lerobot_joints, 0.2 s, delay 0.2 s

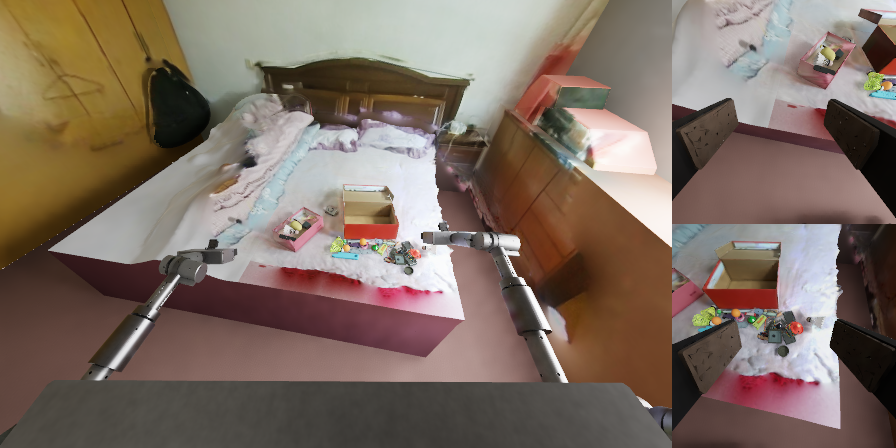R joints 113 -101 -67 -78 11 51 -6, 724 -393 343, 73 2 -69, 1 -100 -1, 78. L joints 76 111 -97 -84 8 46 -15, 664 441 309, 73 0 -69, 1 -100 2, 78. Torso joints 284. Base. Camera 81 2 1008, 73 0 -68, 0 -100 1
{"right_j1.pos": 112.9, "right_j2.pos": -101.5, "right_j3.pos": -67.5, "right_j4.pos": -77.5, "right_j5.pos": 10.7, "right_j6.pos": 51.0, "right_j7.pos": -5.9, "right_grip.pos": 100, "left_j1.pos": 75.7, "left_j2.pos": 111.0, "left_j3.pos": -96.9, "left_j4.pos": -83.7, "left_j5.pos": 7.7, "left_j6.pos": 46.3, "left_j7.pos": -14.7, "left_grip.pos": 100, "t1.pos": 284.0, "forward.pos": 0.0, "left.pos": 0.0, "turn_left.pos": 0.0}

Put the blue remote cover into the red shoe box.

{"right_j1.pos": 112.9, "right_j2.pos": -101.5, "right_j3.pos": -67.5, "right_j4.pos": -77.5, "right_j5.pos": 10.7, "right_j6.pos": 51.0, "right_j7.pos": -5.9, "right_grip.pos": 100, "left_j1.pos": 75.7, "left_j2.pos": 111.0, "left_j3.pos": -96.9, "left_j4.pos": -83.8, "left_j5.pos": 7.7, "left_j6.pos": 46.3, "left_j7.pos": -14.7, "left_grip.pos": 100, "t1.pos": 284.0, "forward.pos": 19.2, "left.pos": 3.5, "turn_left.pos": 1.6}
